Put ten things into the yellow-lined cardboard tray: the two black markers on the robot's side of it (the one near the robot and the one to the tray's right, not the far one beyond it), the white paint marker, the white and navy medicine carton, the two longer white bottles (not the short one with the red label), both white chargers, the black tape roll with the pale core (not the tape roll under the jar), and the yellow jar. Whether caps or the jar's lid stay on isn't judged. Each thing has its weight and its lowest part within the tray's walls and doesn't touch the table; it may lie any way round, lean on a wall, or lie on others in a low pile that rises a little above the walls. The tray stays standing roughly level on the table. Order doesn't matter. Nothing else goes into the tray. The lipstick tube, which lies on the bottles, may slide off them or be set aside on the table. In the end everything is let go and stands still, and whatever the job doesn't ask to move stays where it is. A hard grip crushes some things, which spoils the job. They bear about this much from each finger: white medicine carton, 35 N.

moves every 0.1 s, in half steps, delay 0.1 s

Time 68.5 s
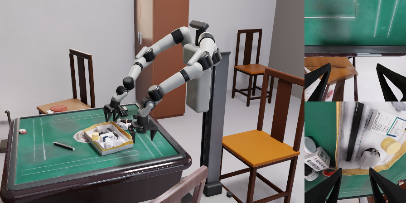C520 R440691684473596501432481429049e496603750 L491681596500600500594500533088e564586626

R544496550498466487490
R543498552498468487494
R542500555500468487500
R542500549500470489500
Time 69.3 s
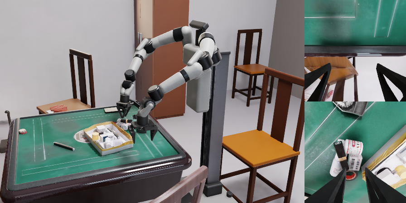C520 R458691698492599492465490407036e496593770 L491681596500600500594500533088e564586626

R515502516499490497500
R516502521501490496500
R511500517501492498500
R505500515501492498500
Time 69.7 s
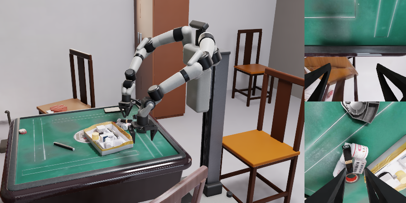C520 R461691700496600491471490405036e497592772 L491681596500600500594500533088e564586626

R506500513499492497500
R506502513499494497500
R503502516501496498500
R507502515501494498500
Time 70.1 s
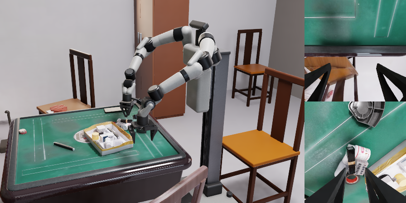C520 R463691701498600490476490403036e497592773 L491681596500600500594500533088e564586626

R505500510
R499500508
R498500506
R498500506
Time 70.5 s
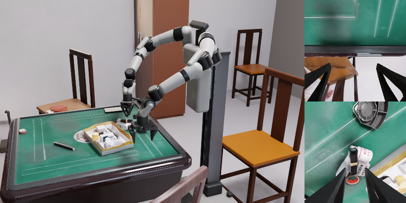C520 R464691702499600491478491403036e497591774 L491681596500600500594500533088e564586626

R498500506
R498500506
R499502504
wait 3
R499516502497502501500
R499532502496504501500
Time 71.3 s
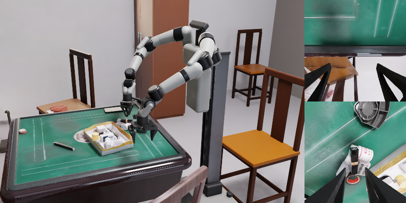C520 R463691702498599490478490403036e497592774 L491681596500600500594500533088e564586626

R499544502
R500548500500504500500
R492536497
R500528489
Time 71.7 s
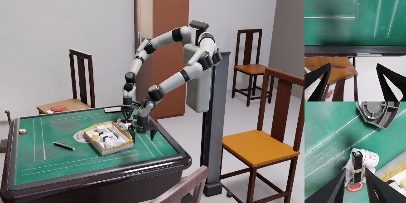C520 R464698703498599488477488403036e497595774 L491681596500600500594500533088e564586626

R496516492500502500491
R497506497500502500491
R497500497499502502482
R495500496499502502483
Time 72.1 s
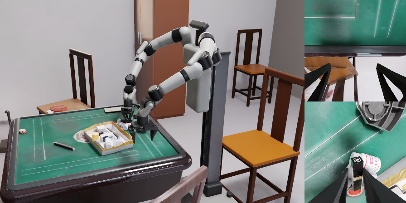C520 R464701703499599488477488403024e497598773 L491681596500600500594500533088e564586626

R494500498499502502486
R494500498500502500487
R497498497500502500492
R498500499502500501492
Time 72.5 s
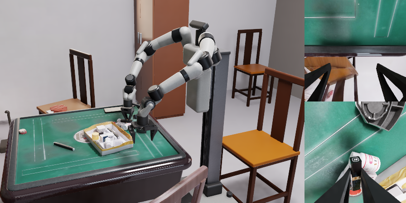C520 R464701703498599488476488404018e497598773 L491681596500600500594500533088e564586626

R498484499502500501492
R499468497
R519466507504502499490
R543472511507500498490
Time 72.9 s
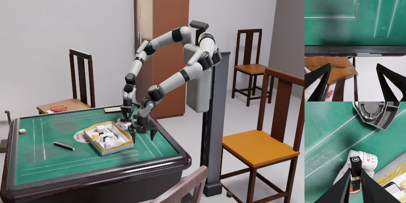C520 R464698702497599488476488404018e497596773 L491681596500600500594500533088e564586626

R561494520512500496490
R565506521514502497490
R568516518512500496490
R566522517512500496490
